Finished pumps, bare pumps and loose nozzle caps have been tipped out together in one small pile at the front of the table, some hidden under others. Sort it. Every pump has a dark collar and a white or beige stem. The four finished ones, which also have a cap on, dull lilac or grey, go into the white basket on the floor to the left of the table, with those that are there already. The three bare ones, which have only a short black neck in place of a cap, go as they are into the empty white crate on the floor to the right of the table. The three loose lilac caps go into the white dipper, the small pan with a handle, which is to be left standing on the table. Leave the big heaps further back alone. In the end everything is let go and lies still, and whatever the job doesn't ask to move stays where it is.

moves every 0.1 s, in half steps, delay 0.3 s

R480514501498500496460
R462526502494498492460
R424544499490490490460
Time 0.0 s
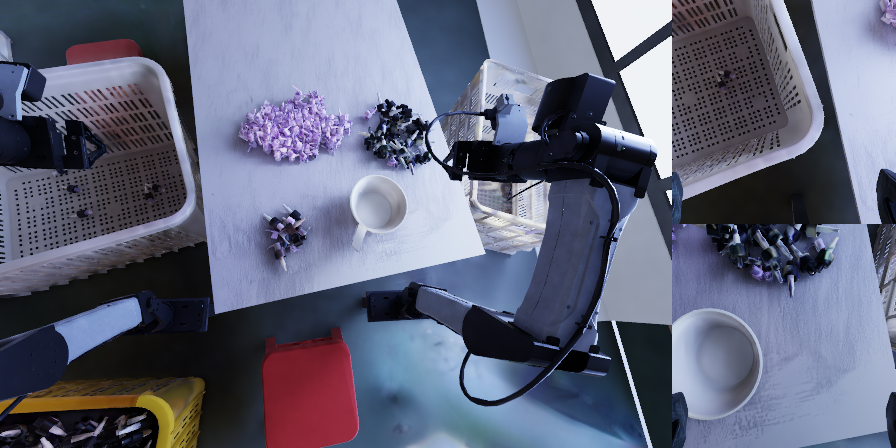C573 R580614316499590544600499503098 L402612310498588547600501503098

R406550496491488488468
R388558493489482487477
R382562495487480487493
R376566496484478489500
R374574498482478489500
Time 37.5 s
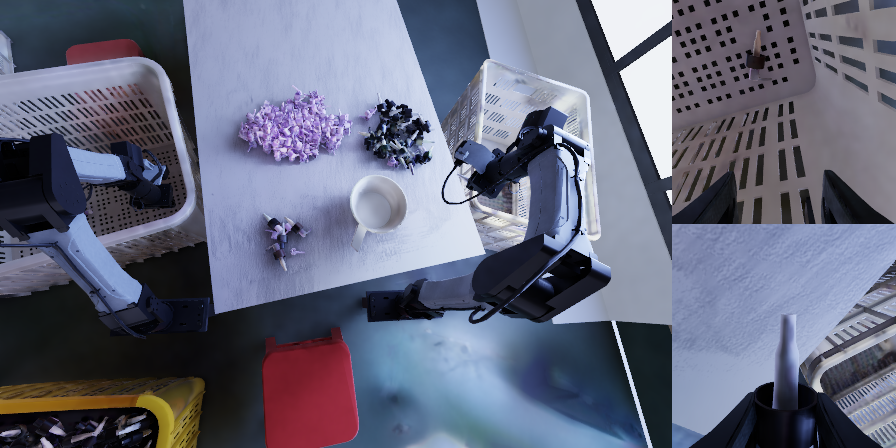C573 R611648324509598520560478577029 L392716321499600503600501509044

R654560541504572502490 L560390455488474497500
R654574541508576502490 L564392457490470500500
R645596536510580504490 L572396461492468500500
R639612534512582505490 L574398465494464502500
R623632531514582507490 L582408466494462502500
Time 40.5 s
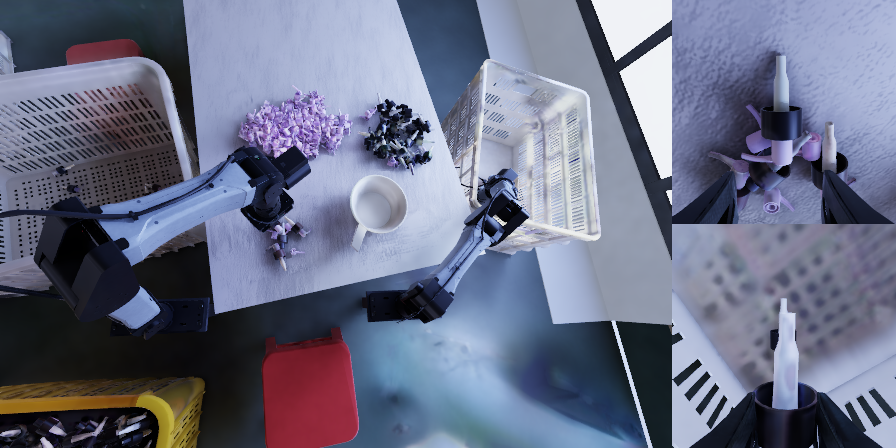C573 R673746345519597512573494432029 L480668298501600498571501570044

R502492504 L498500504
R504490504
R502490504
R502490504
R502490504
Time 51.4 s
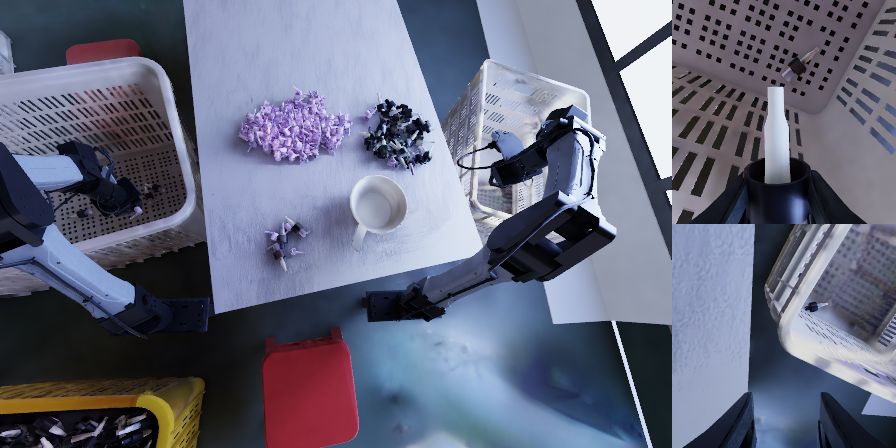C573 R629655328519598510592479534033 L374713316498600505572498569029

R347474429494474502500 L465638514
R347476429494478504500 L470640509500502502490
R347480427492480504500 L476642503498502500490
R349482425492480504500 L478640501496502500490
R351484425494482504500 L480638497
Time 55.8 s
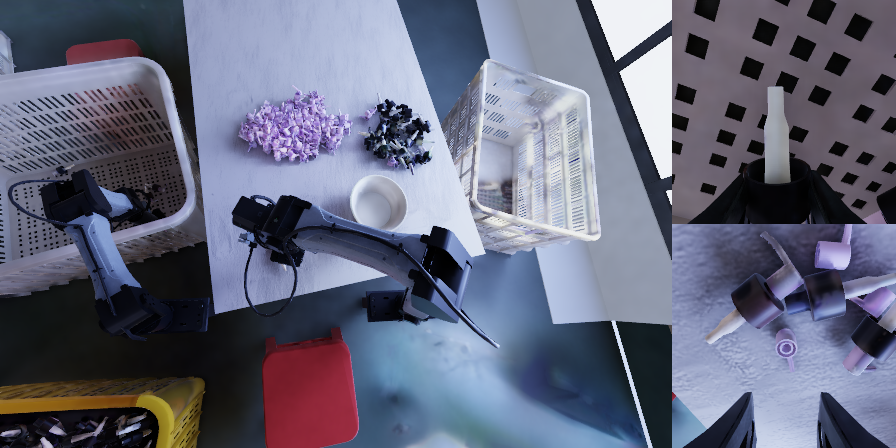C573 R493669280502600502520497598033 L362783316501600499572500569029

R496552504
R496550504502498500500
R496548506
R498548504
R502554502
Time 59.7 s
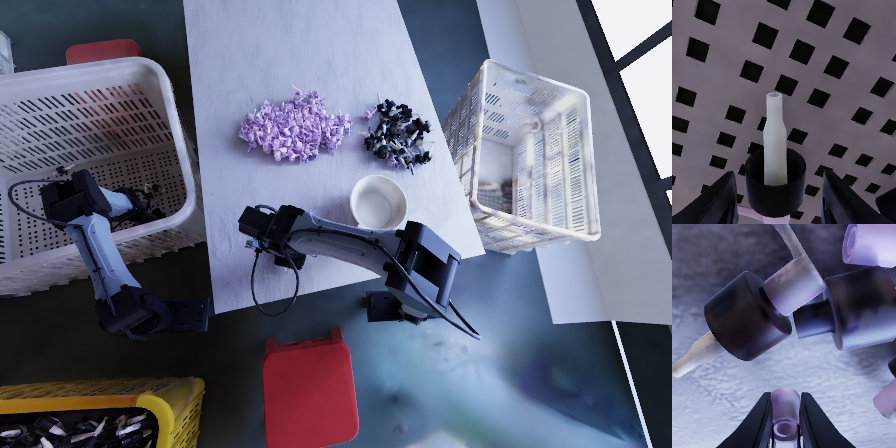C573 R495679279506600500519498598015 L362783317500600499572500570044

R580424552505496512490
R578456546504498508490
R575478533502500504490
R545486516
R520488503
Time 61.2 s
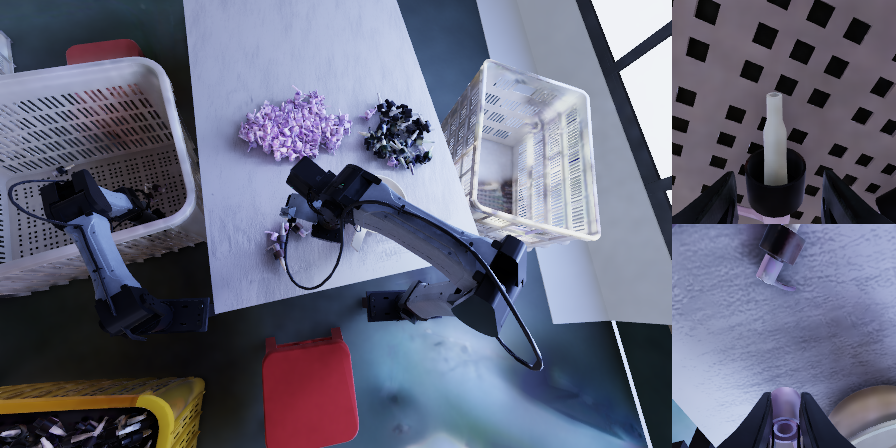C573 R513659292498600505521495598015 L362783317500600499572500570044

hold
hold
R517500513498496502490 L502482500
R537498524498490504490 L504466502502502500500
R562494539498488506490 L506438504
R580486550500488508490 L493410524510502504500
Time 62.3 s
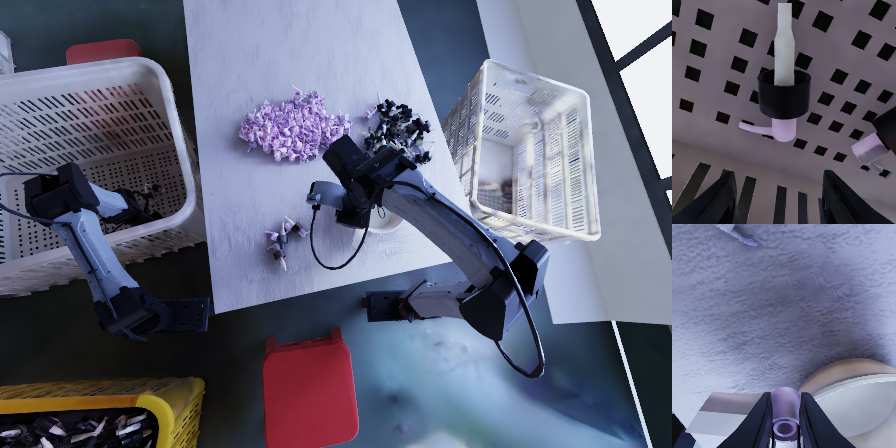C573 R527658301493600503519498598015 L367771310503600495572501569044

R561564569510494510490 L528330499504506500500
R538588548504494506490 L530332493
R522590535502496504490 L533332489500504498500
R511576529504498504490 L539334486
R507564522506500504490 L545336480496504496500
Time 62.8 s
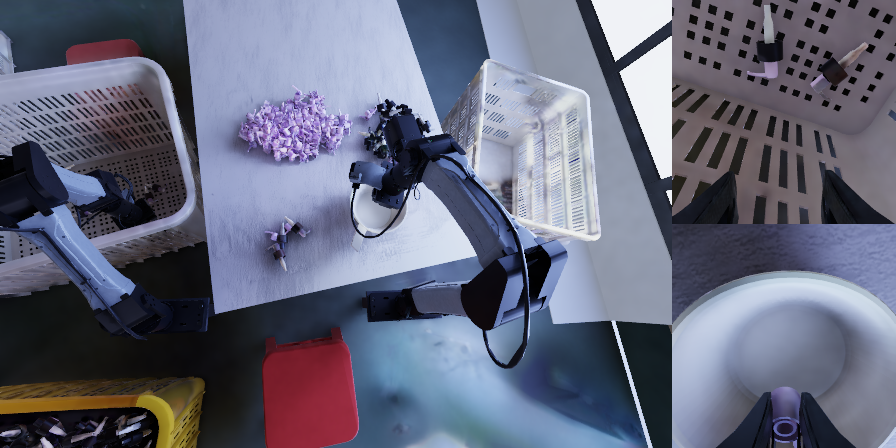C573 R546662314488599504521498598015 L370738311500600499575500566044

R503554518504500504490 L559340471496504496500
R505548516 L568344463494504496500
R503542512500500502490 L582354456494502494500
R506538506 L590360454494502494500
R504528506 L604374449494500492500
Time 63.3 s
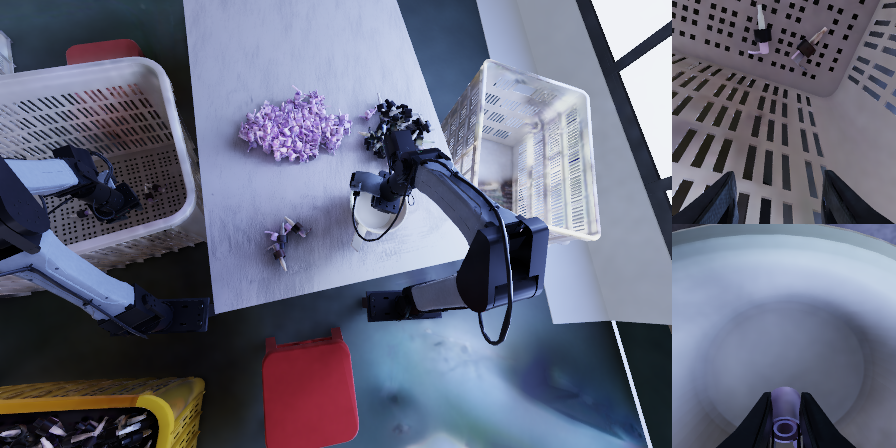C573 R549676315487599503520500598015 L376705310499600502577500563044

R504518506 L615384445494500492500
R502512508 L627400442494498492500
R502510506 L633412440496496490500
R504510504 L641432440498494490500
R504510502 L643444442499492488500
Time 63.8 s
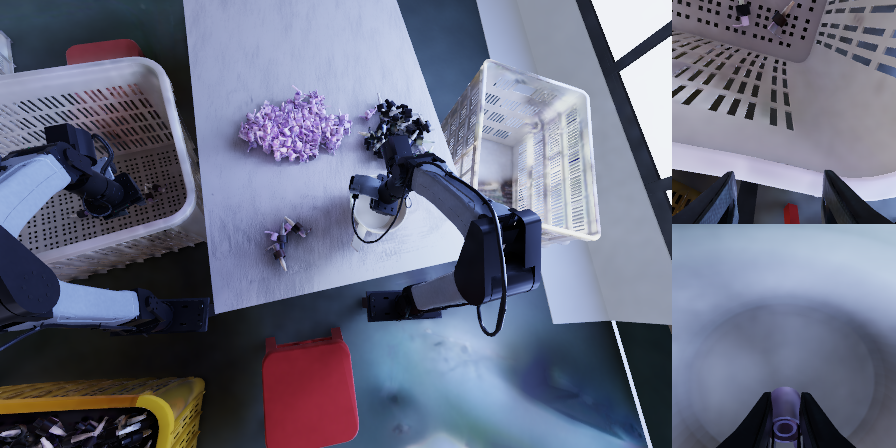C573 R549680315487599503519500598015 L394677305498600505581498559044

R502510502 L649460445499492488500
R500506500 L651470447501490488500
L653484447501490486500
L652490451503490486500
L652496453503490484500
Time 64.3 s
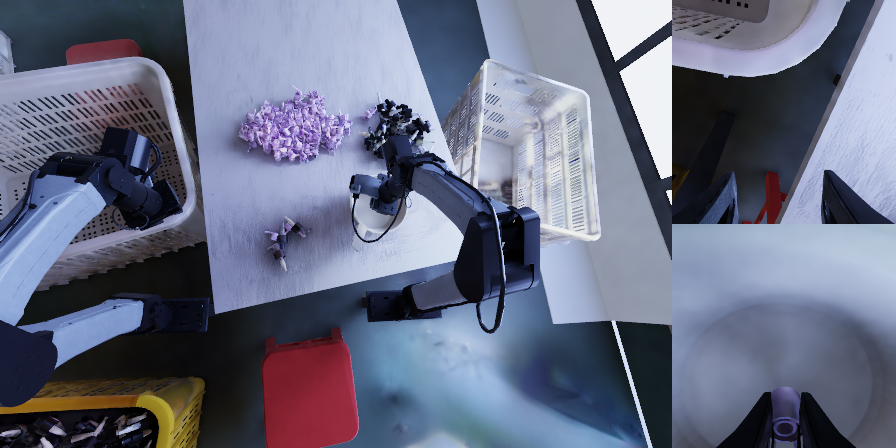C573 R550681316487599503520500598015 L424665297503600507585494553044

L656500457503492484500
L654508461503494484500
L654510467503496484500
L637506476505496484500
L621504483505498484500
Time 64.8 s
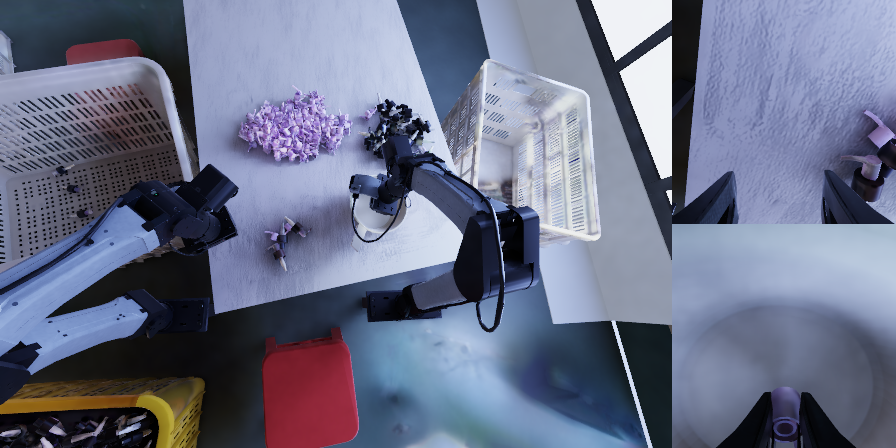C573 R549681316487599503520500598015 L455665284508599506588490546044

L595502488505498486500
L577504489502502490500
L552498496502500492500
L534492504502498492500
L522490509502496494500
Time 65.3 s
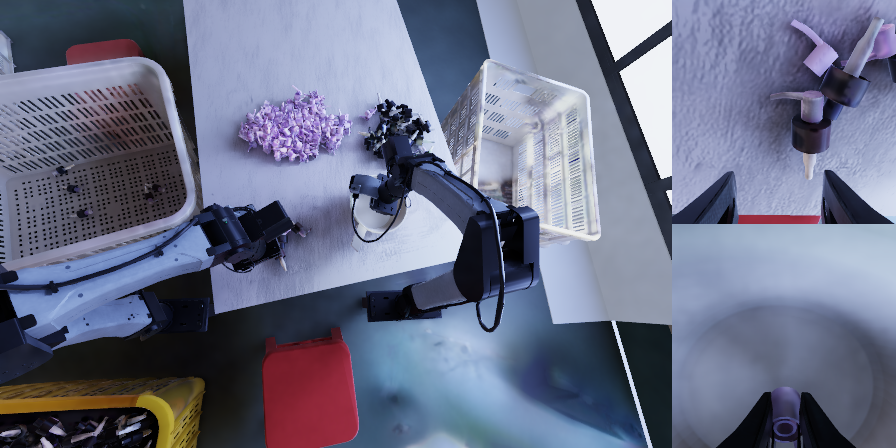C573 R549681316487599503520500598015 L477669276512599505590487541044

L518488509502498494500
L518488509502498494500
L516490507502500494500
L514492505
L508496502
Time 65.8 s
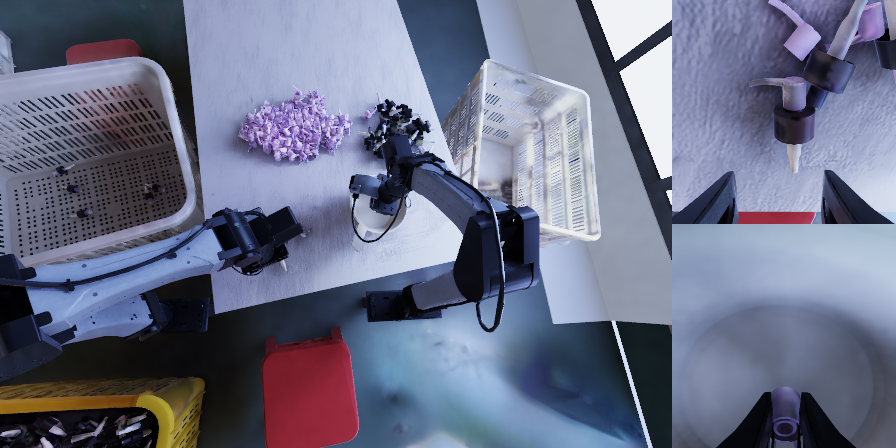C573 R549681316487599503520500598015 L481669275513599505590486541044

L506498500
hold
hold
hold
hold
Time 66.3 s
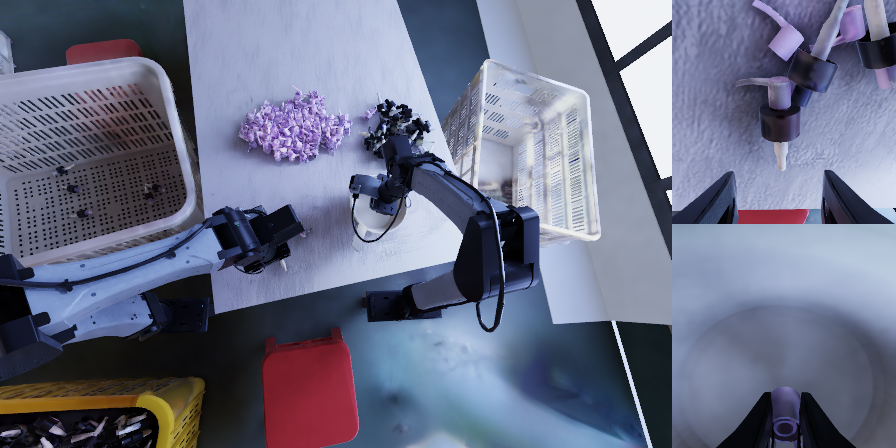C573 R549681316487599503520500598015 L482668276515599506590484541044

R502500500498500500516 L508514502502500498500
R500500500498500500516 L516526507504500496500
R500500500498500500513 L516540507
L508548504
L500550502
L498544502
R498498504 L496540502500498502500
R498496504 L496538500
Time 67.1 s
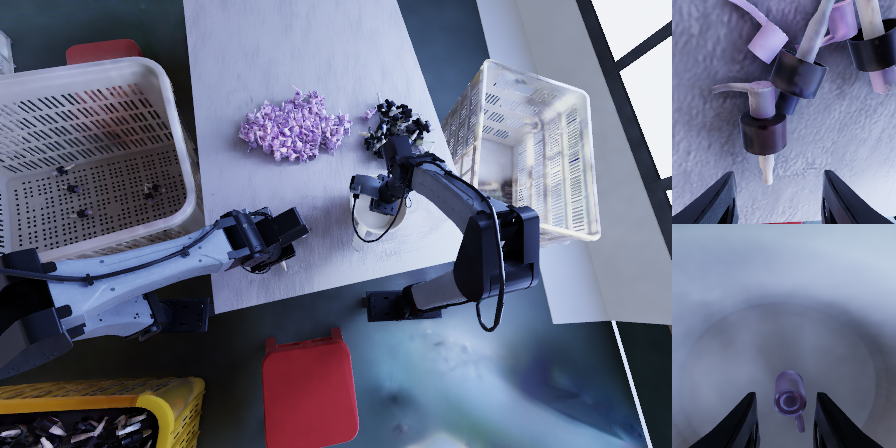C573 R550682315487599502520501598029 L485673277517598507589482541044

R498496506 L494536500
R498496506 L492536498
R500498504 L492532498
L492530498
L490530496498500504500
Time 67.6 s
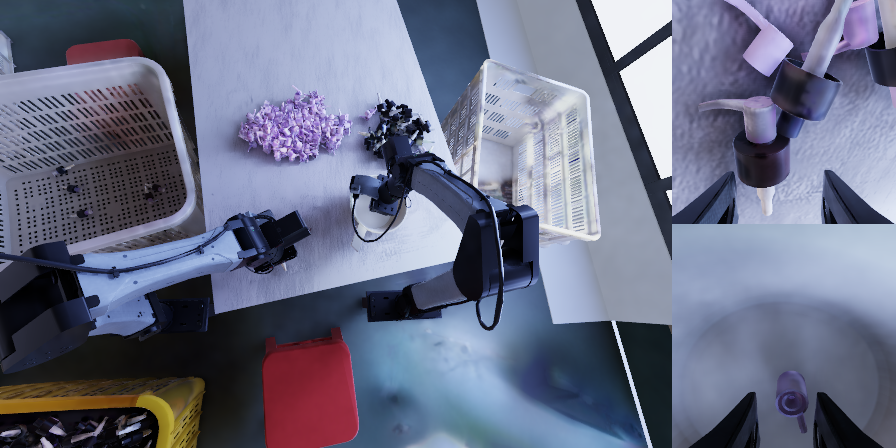C573 R550682315487599501520501598029 L486679278517598507589482541044

L488530495498500506500
L486524493498500506500
L484518493
L484514493
L484512493
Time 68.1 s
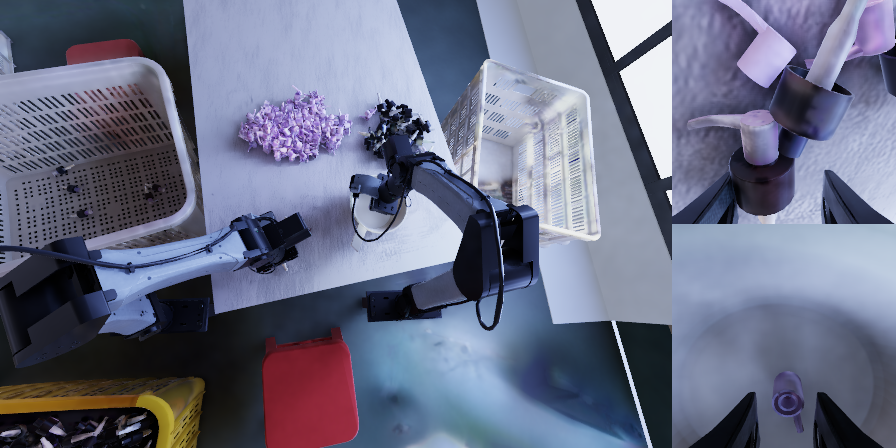C573 R550681316487599502520501598029 L487683278517598507589482541044

L486512493
L486512493
L488508495
L492506498
L496502500
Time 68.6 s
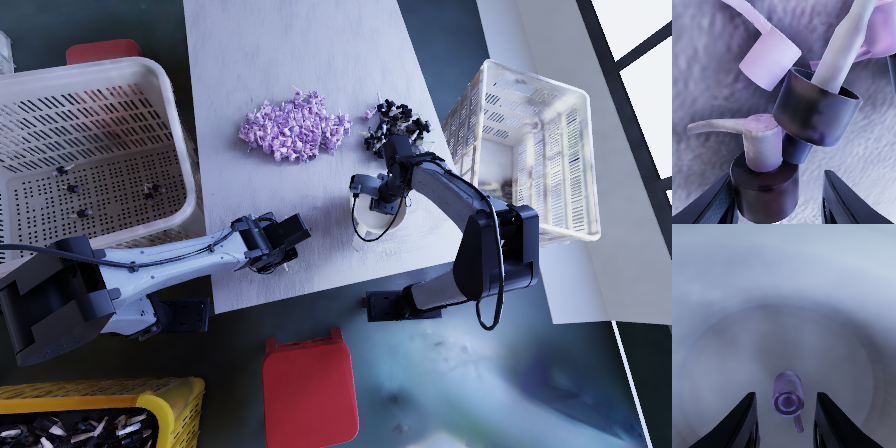C573 R550681316487599502520501598029 L486684278516598507589482541044

hold
hold
hold
L498500502500500500476
L500500502500500500476
L500500502500500500487
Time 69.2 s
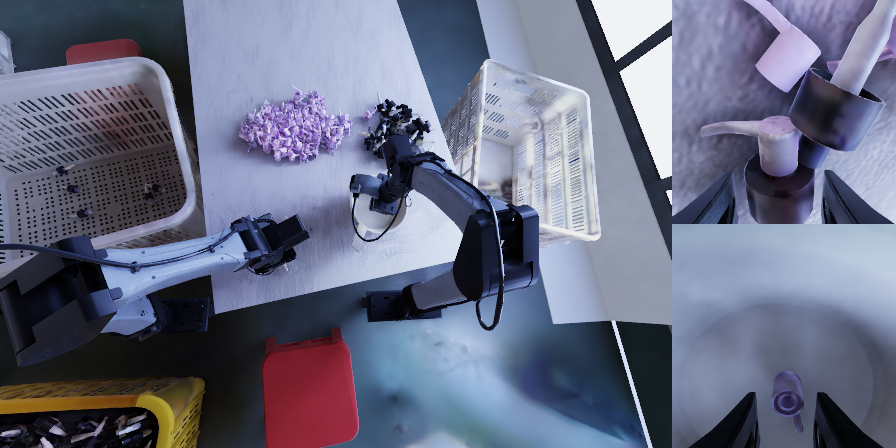C573 R550681316487599502520501598029 L485684277515599506589484541044

L500500500500500500491
L500500502500500500492
L500500502500500500492
L492488498500500504490
L484476491498500508490
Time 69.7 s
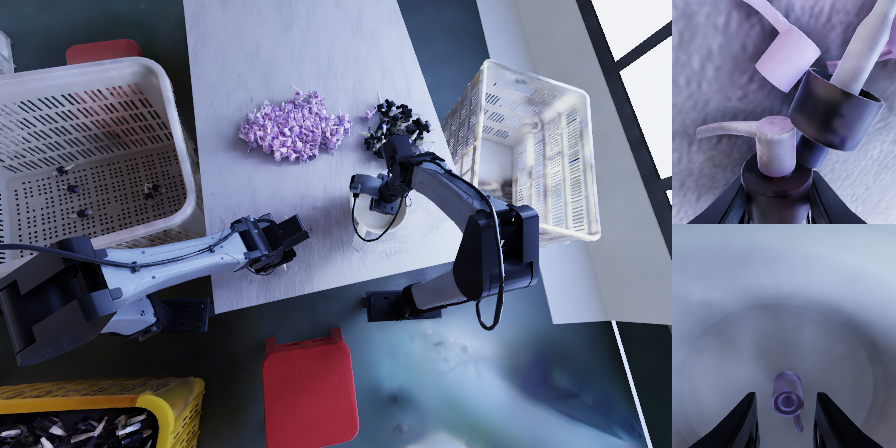C573 R550681316487599502520501598029 L485684277515599506589484541029

L482456491496500510490
L484436493498502508490
L484410499500504504490
L478394505502508502490
L445402524502510502490
L414420542504512502490
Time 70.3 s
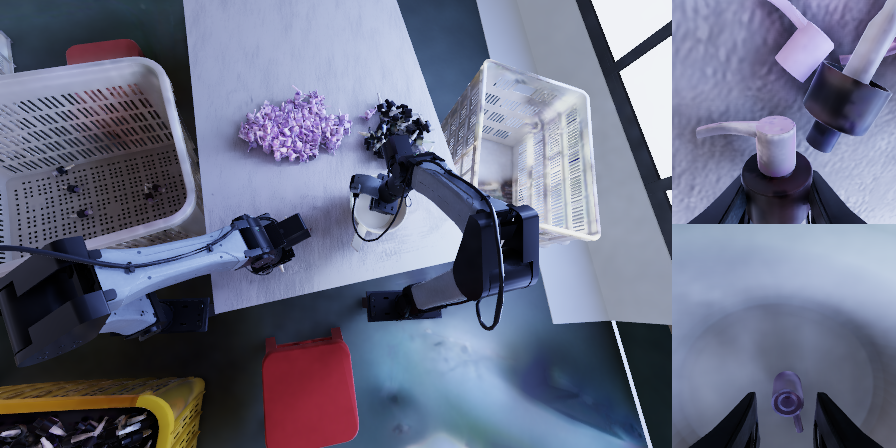C573 R550681316487599502520501598029 L483681276511599504590489542029

L388450551502508504490
L388468547500510504490
L402484534498506504490
L419490526498502502490
L454490510
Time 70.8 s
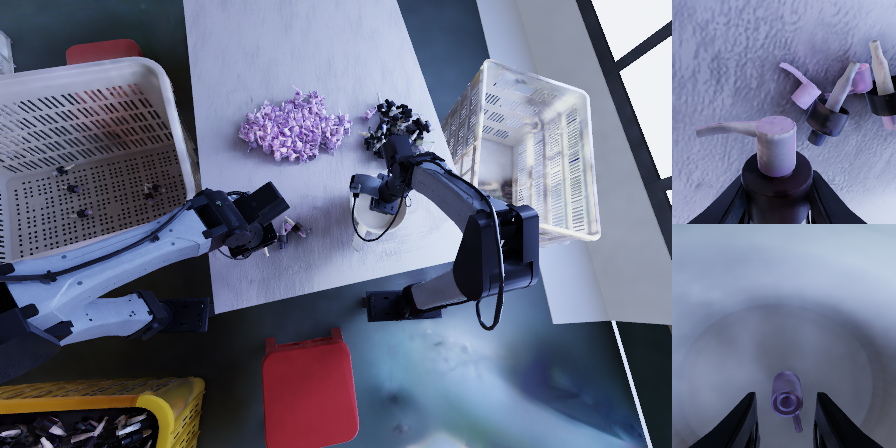C573 R550681316487599502520501598029 L472666285512599507590486541029

L478490499500506498490
L494488492500508498490
L498490490498506498490
L498490490
L498490492
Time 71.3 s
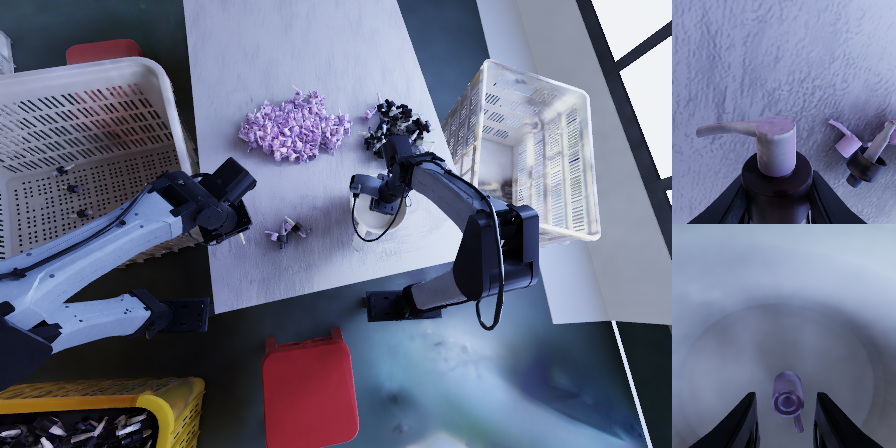C573 R550681316487599502520501598029 L460666291509599507590489543029

L500490492
L500492496
L500496498
hold
hold
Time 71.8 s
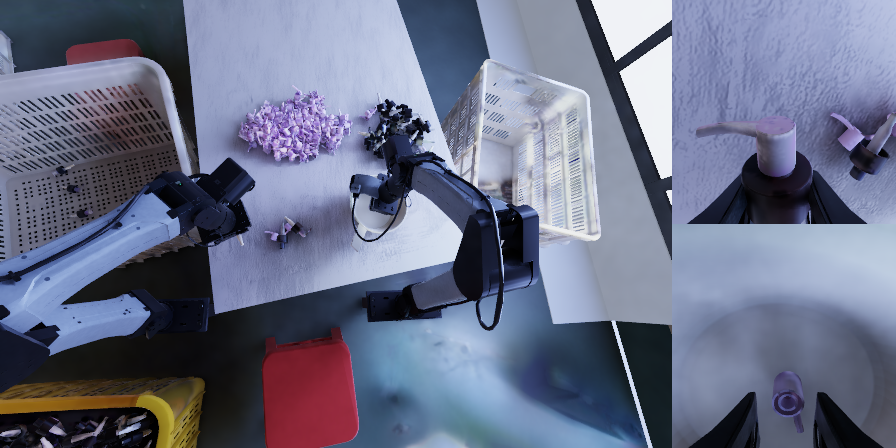C573 R550681316487599502520501598029 L460665290510599507590488541029

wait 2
R498486492496502500500 L471496517504506502490
R499474484494504500500 L441494531504514506490
R497454480492508500500 L402494552506516508490
R495436484494510500500 L377494563507516512490
R486410489496518502500 L363494572509516512490
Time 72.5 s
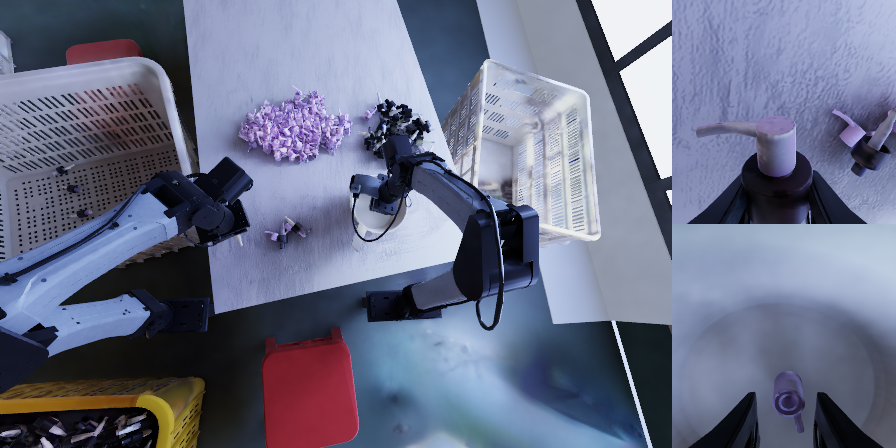C573 R550681315487599501520502598029 L458664290510599506591488540029

R481398487496524502500 L356494580511516515490
R459388478494542506500 L354498590513514517490
R441386469492556508500 L353506600515514517490
R414402462489574512500 L355528602513512519490
R396422459489586514500 L353542606515510519490
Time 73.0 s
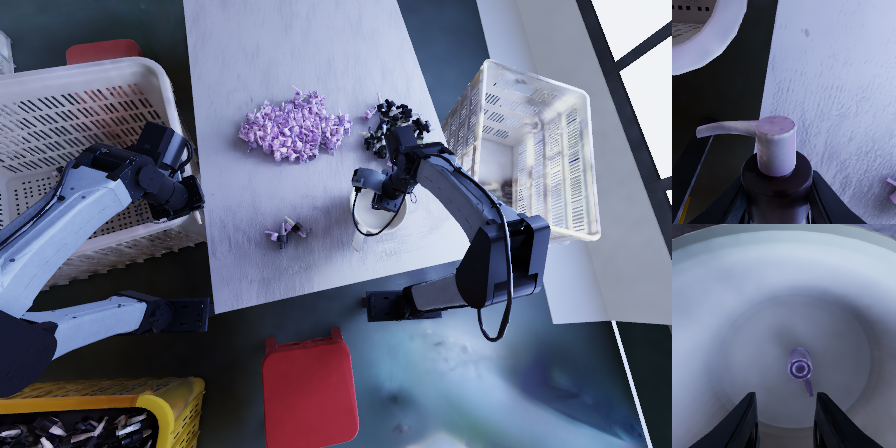C573 R549671314487599498528506596029 L432663303506599510591490540029

R386452453485592515500 L359562606517510517490
R384470455485594517500 L363578606517508517490
R382482461485596519500 L375602599515506515490
R379490465485596521500 L386616595515504515490
R380500463483594521500 L398630586513504513490
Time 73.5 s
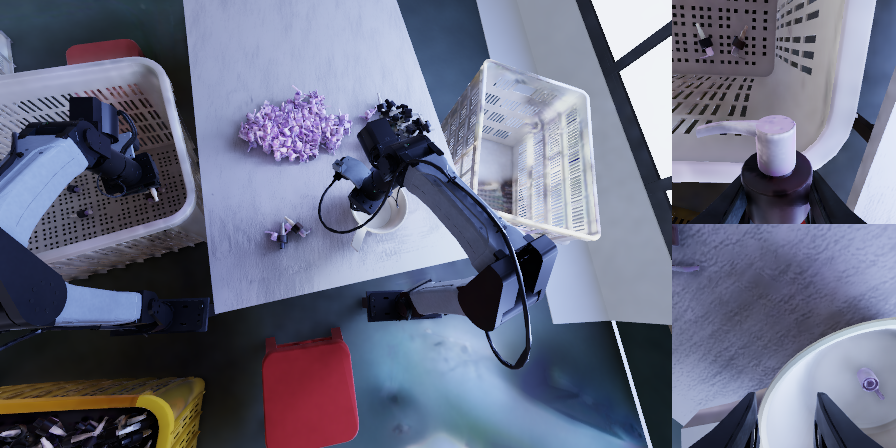C573 R530659306481598498562513578029 L403671318499599513591495541029

R380508461481590519500 L408638578513502513490
R389518465483580517500 L421648571512502511490
R397526469483572515500 L431654561510502510490
R417530478485560511500 L440660551508502508490
R427524485489550512500 L448664544508500508490
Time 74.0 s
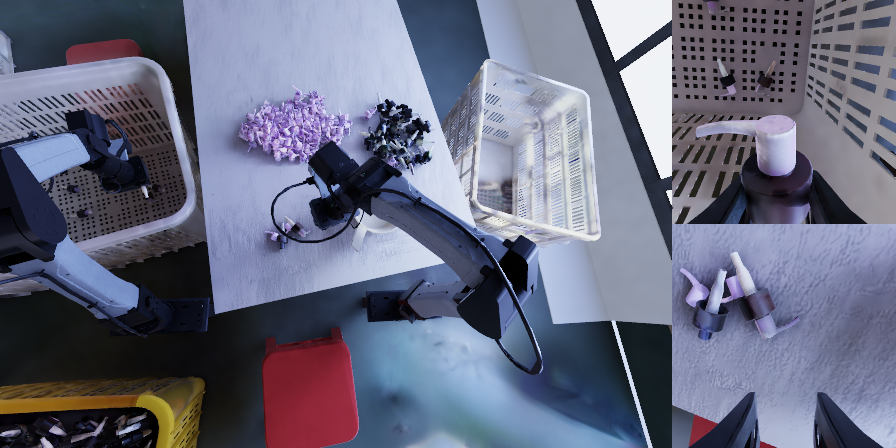C573 R508660295473596498589526538029 L384697329497599513591497541029

R443520487494536508500 L452668536506500506490
R453518486496526506500 L459670530504500506490
R468510493498518504500 L461672524500500504490
R480504501502512504500 L463674518498500504490
R488498507504508504500 L465668512498500502490
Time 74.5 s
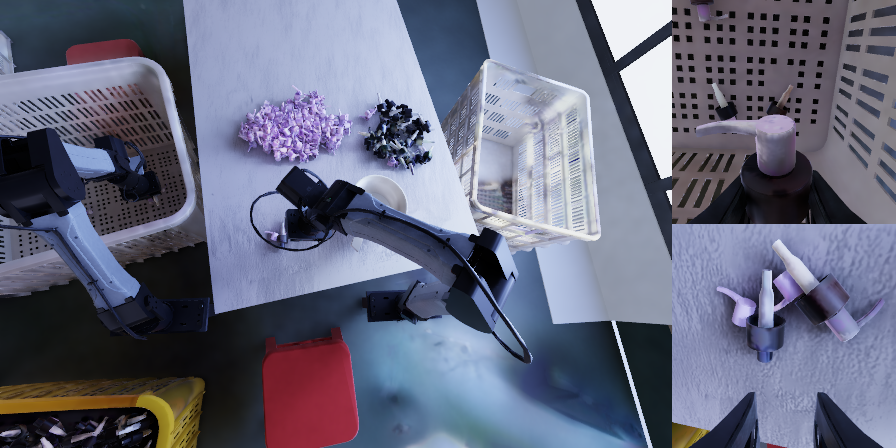C573 R494667288470595496595530509029 L376731333497599511591498541029

R490496508504504502500 L470664505496500502490
R492494508504504502500 L474642497
R492494506 L480624495496498502490
R492494506 L486598491
R492494506 L488584491
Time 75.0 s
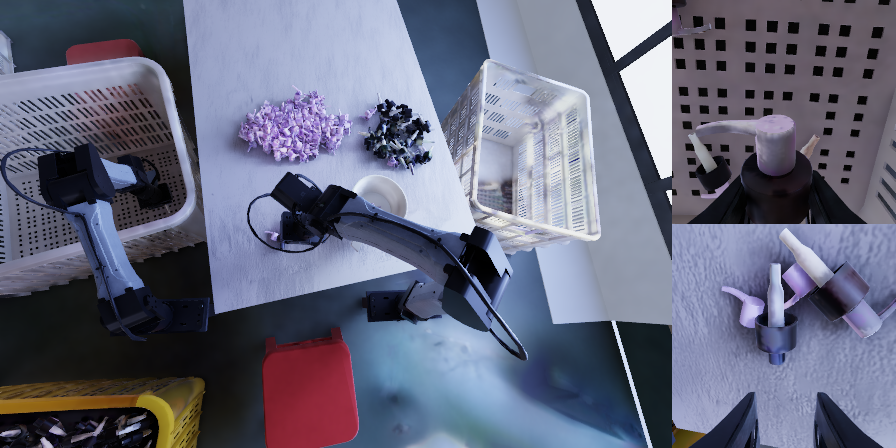C573 R492669287469595496595531503029 L370763338497600509591499541029

R494494506 L491570486
R498496506 L493564484
R498496506 L497548476494498500490
R498496504 L503538472494498500490
R498496504 L505528470492500500490
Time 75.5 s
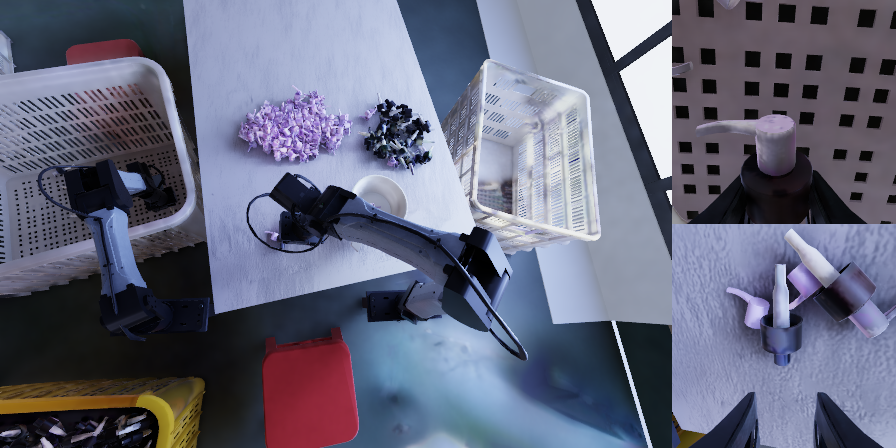C573 R491669287468595496595532502029 L367778342496599511591499541029

R498496502 L505528472494500500490
R498496502 L505528472494500500490
L505528474
L503524476
L501516484
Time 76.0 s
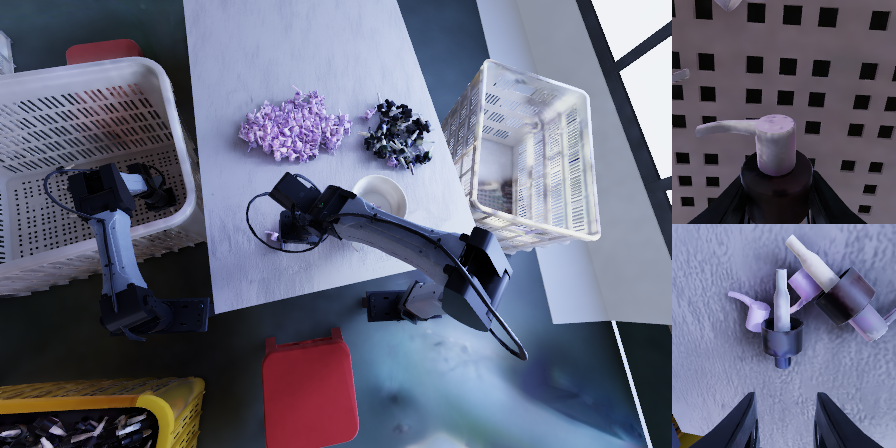C573 R491669287468595497595532502029 L366780341497599510591499541029

L496506498
L496498504
L498498506
L498498504
L498498504
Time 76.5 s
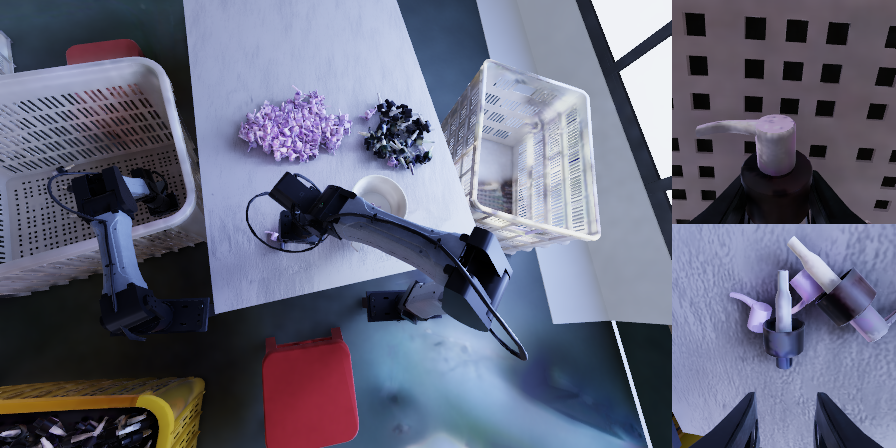C573 R491668287468595497595532502029 L367784337497600507591500541029

L498498504
L500498504
L500498504
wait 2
R490512504502500502516 L500498502500500500516
R480524505504500504516 L500498502500498500516
R478536505504500504508 L500498500500498500512
R484548501
R492552498
R496552496
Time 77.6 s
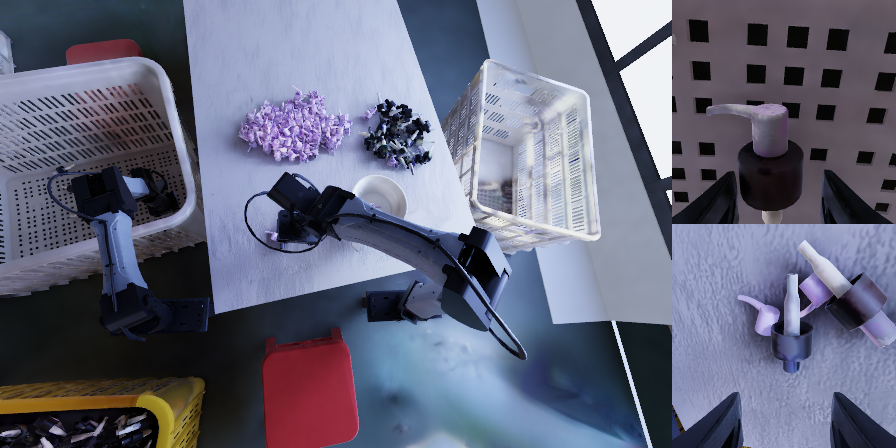C573 R489669288466594499594534503045 L367784338497600507591500541043

R496548496498502496500
R498546496
R502544496
R504544496
R504542496
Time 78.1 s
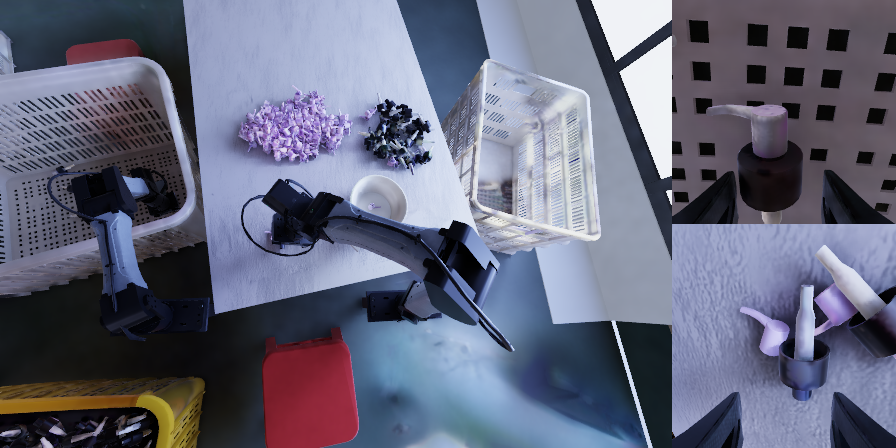C573 R486675288465594499594535504045 L367784338497600507591500541044

R504540496
R506538492496500494500
R508538492496500494500
R510532492496500494500 L498498504
R510526492 L498498504
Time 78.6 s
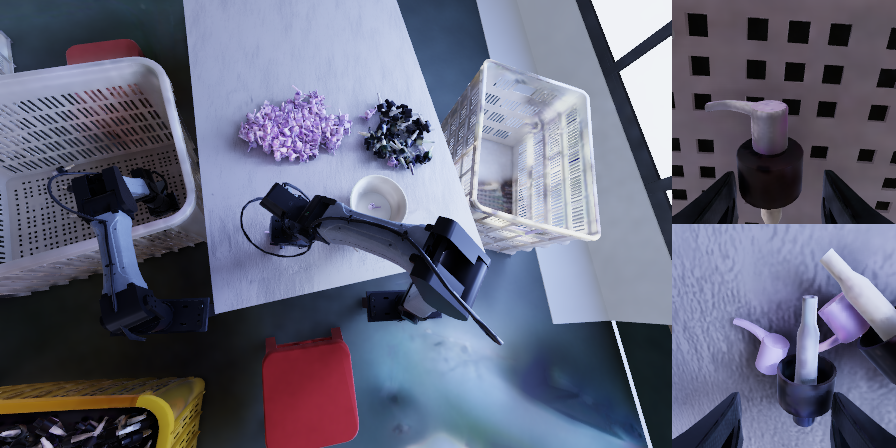C573 R485679288465594499594535503045 L367784337497600507591500542044

R512522493 L498498504
R512522493 L498498504
R512522493 L498498504
R512522493 L500498504
R512520493 L498498504
R508512494 L498498504
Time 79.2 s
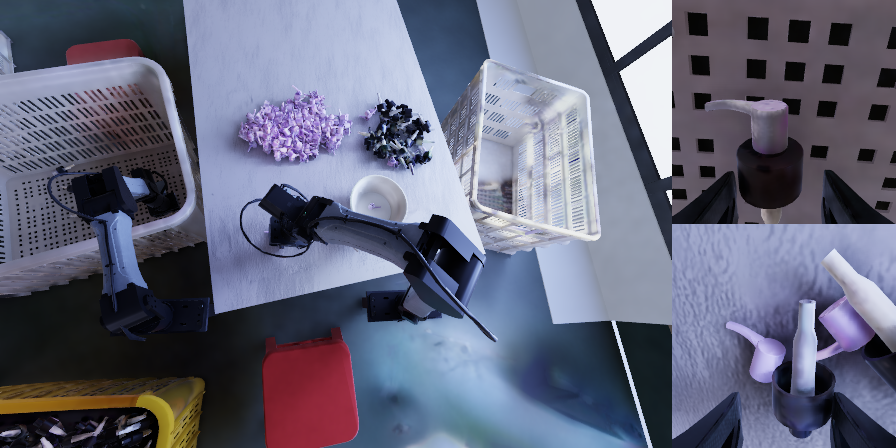C573 R484681288466594499594534503045 L367784337497600507591500542044

R504504498 L498498504
L498498504
hold
hold
hold
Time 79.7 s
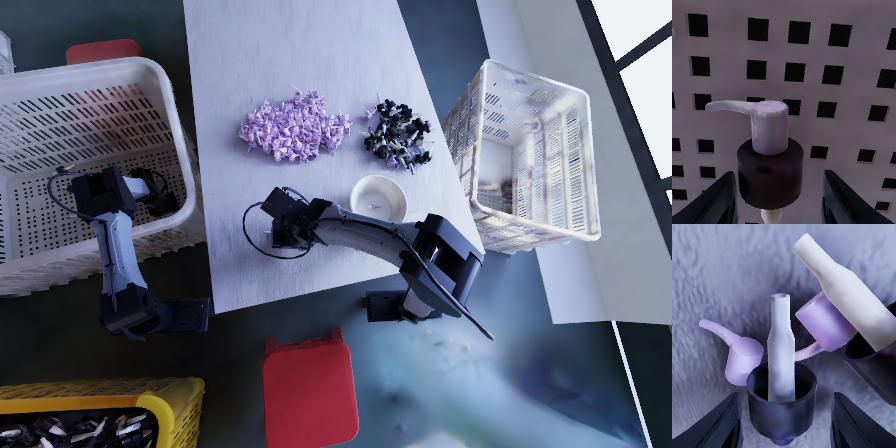C573 R486684287468595498595532503045 L367784337497600507591500542044

R500500500500500500475
R500500500500500500475
R500500500500500500487
R500500500500500500493
R500500500500500500493
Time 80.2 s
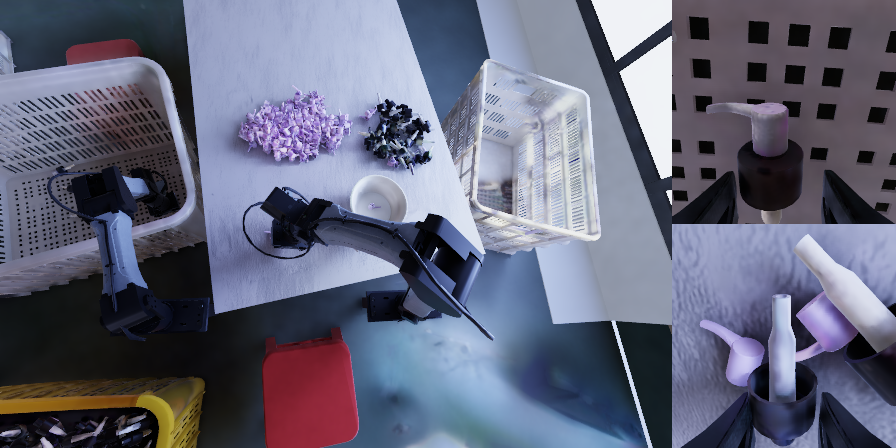C573 R486684287468595498595532503031 L367784338497600507591500542044

R500500500500500500493
R508488496498500496490
R516478493496500492490
R518456491496500490490
R516434493496500490490
R518404497498502492490
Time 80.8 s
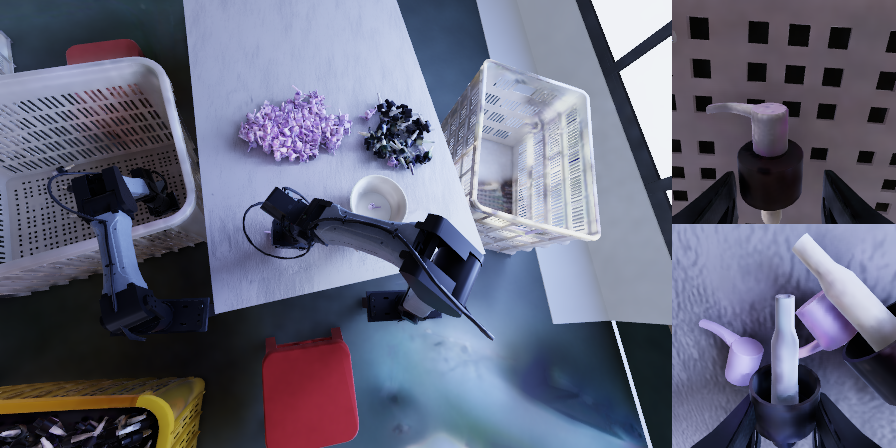C573 R486684287469595497595532502028 L367784338497600507591500542044

R524382499500504492490
R557378513500514490490
R593386526501524488490
R619422535499530488490
R626450542499534488490
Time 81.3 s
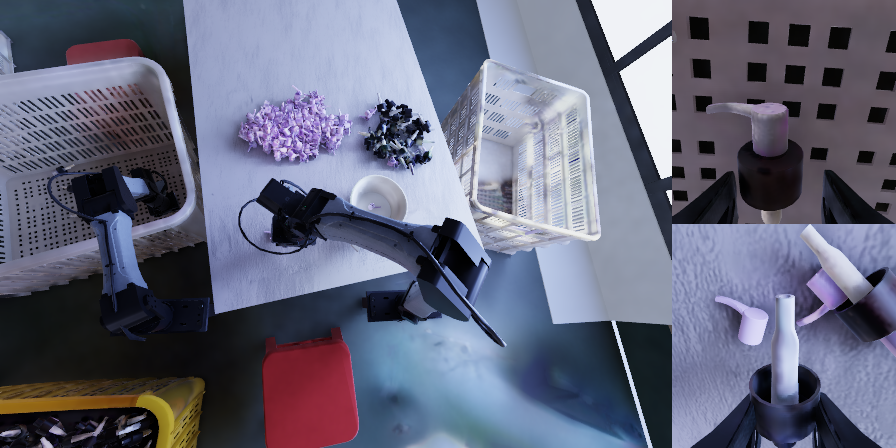C573 R488672286474596496596526501028 L367784338497600507591500542044

R609472533498528490490
R593486520496524490490
R558488509498514494490
R532488501500506496490
R514486495
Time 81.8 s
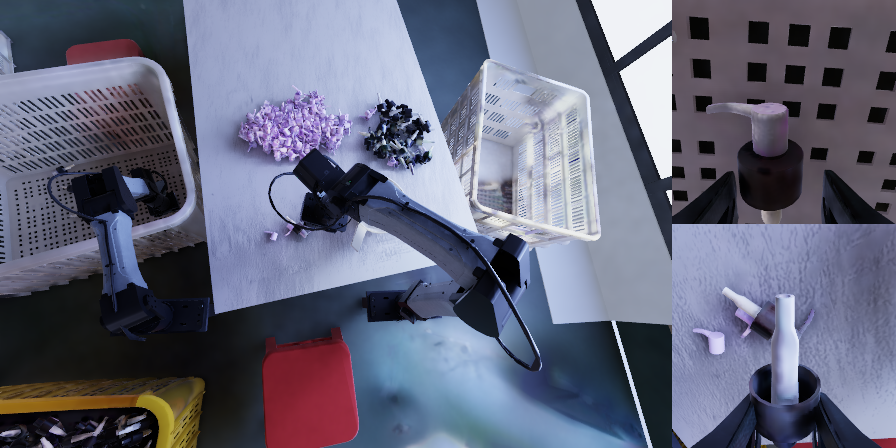C573 R507661295478598501596522482028 L367784338497600507591500542044

R512488495
R510486494
R510486494
R508488496
R506492498
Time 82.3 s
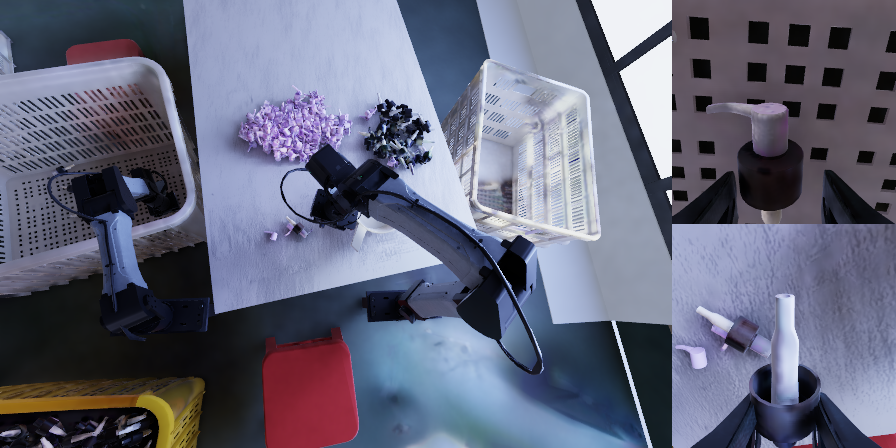C573 R512661296480598501595519477028 L367784338497600507591500542044

R504498500
hold
hold
hold
R534492504500496496490 L502484502
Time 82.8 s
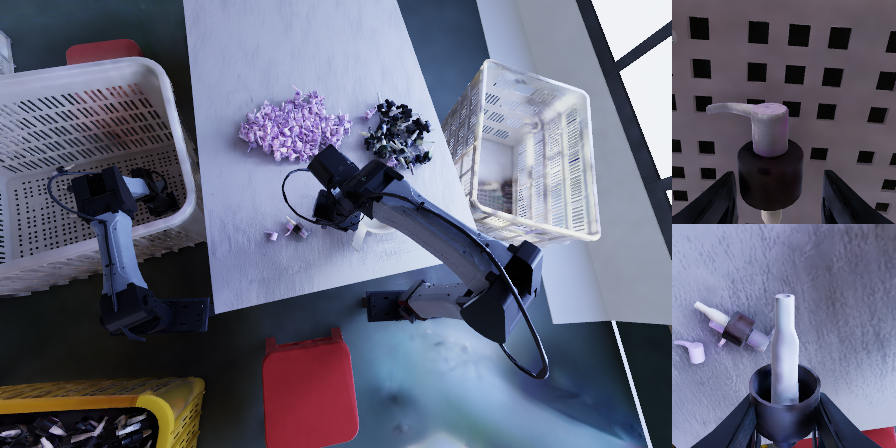C573 R513659296481598501595519477028 L367784338497600507591500542044

R570484505498492490490 L504468504504498502500
R611474517499494488490 L508444502
R635468522499494484490 L505422512506496502500
R649470529499496484490 L505396522510494502500
R653472533501494484490 L509380522510494504500
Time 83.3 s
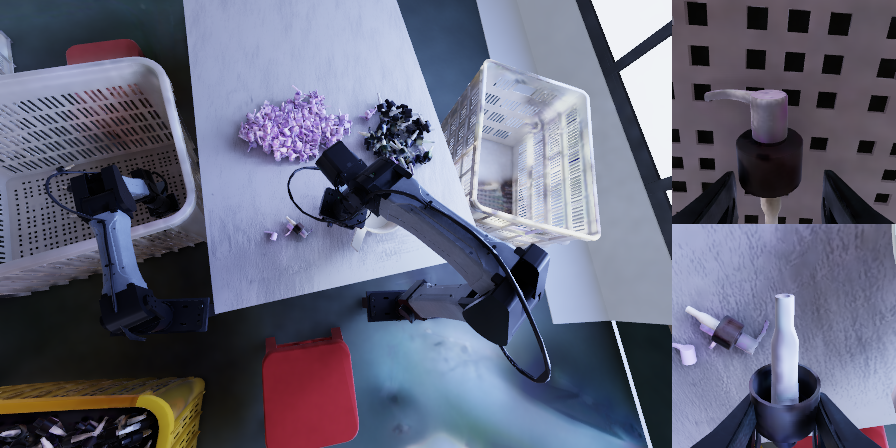C573 R518657297482598502596518478028 L368783335497600506591500542044

R652474541503494484490 L520362511508492502500
R650472549507494484490 L528354505506492500500
R650476553509494486490 L534348500504494500500
R652484555507496486490 L534348496502492500500
R654494555505498484490 L536348490500492498500
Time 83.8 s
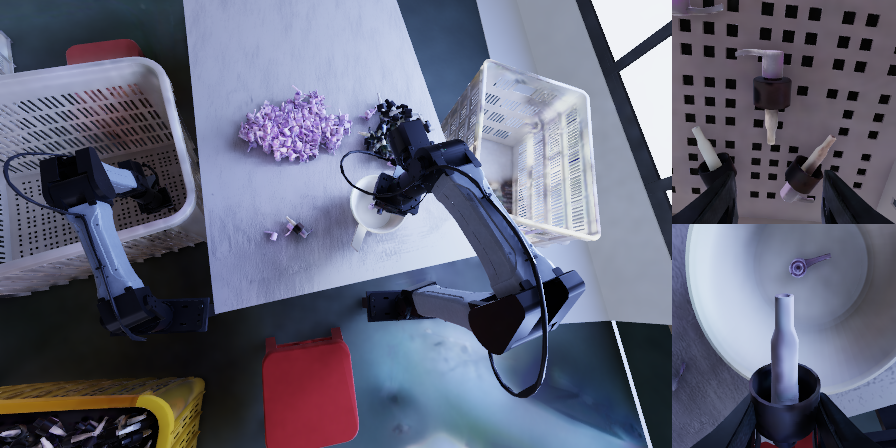C573 R550652306491600503595510471029 L370761334497600507589500545044

R654502557503498484490 L541352480496492498500
R654504557503498486490 L543356472494492496500
R657502563507500486490 L546358466492490496500
R659500565509500486490 L554360460492490496500
R659502565509502486490 L560362457490488496500
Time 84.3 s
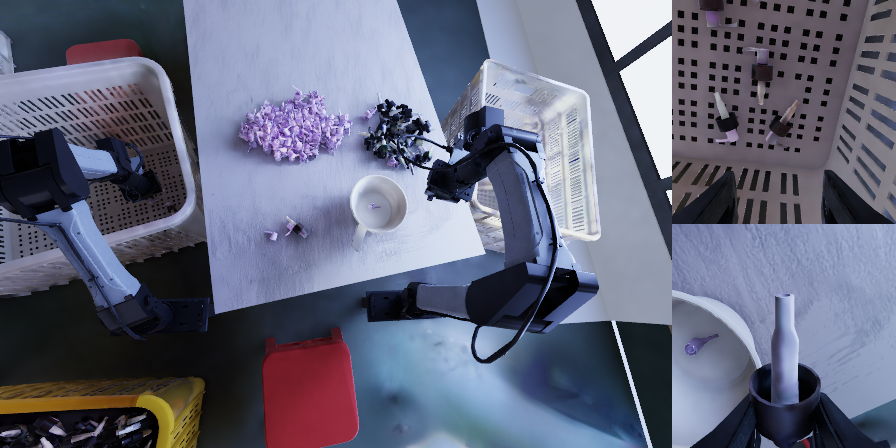C573 R583650315500600507593502464029 L374729335495599512588499548044

R659504567509502486490 L570366451490488496500
R659508567509504486490 L576370449488486495500
R661518567509506486490 L589382442488484495500
R661528565509508486490 L597390438486482495500
R661548565509508486490 L607402433486480495500
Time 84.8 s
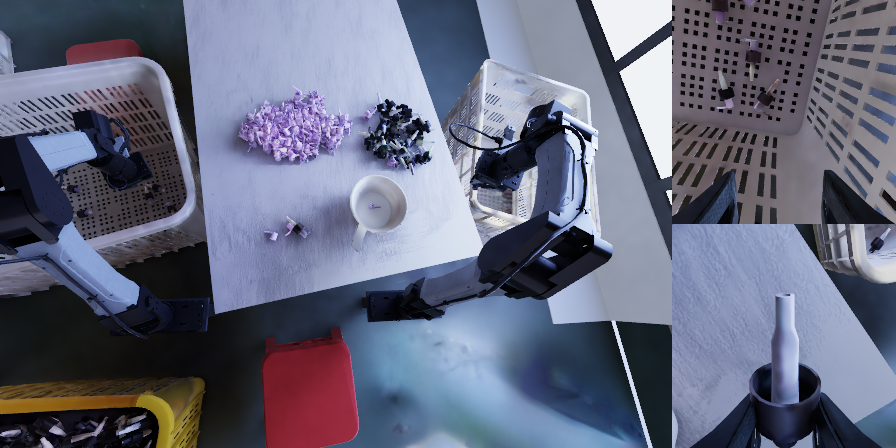C573 R616650324509599509590496457029 L383698334494599515585497552044

R659562565511510486490 L613412431486478495500
R649584565511512488490 L621426431486476497500
R643600562513514489490 L625438432486474497500
R624622558513514489490 L629452432486474497500
R612636555512514491490 L629458436488474497500
